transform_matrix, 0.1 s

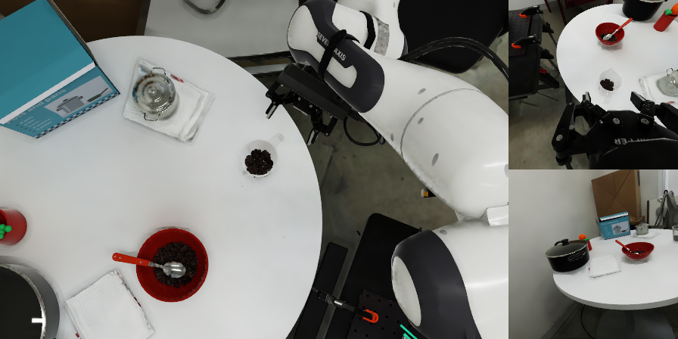R 424 -395 160, 16 61 -78, 98 -19 5, 89. Camera 395 -144 1106, 7 -15 -99, -93 -38 0
matrix: 0.115 0.980 0.159 0.424 0.769 -0.190 0.610 -0.395 0.628 0.052 -0.776 0.160; gripper: 0.089

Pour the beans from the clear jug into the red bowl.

matrix: 0.254 0.932 0.257 0.424 0.662 -0.361 0.657 -0.420 0.705 0.003 -0.709 0.124
